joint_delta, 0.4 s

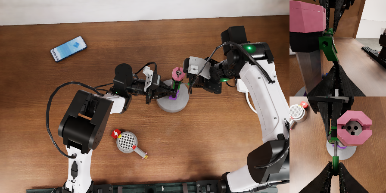R joints 3 98 91 -75 -30 -74, 336 -145 207, 10 51 -86, 98 -19 0, 9. L joints -24 126 60 63 78 -1, 332 -79 149, -21 -98 0, -98 21 6, 6. Camera 33 24 906, 35 0 -94, -4 -100 -1

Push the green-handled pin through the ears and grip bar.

R510492488514503512491 L500500500500500500494
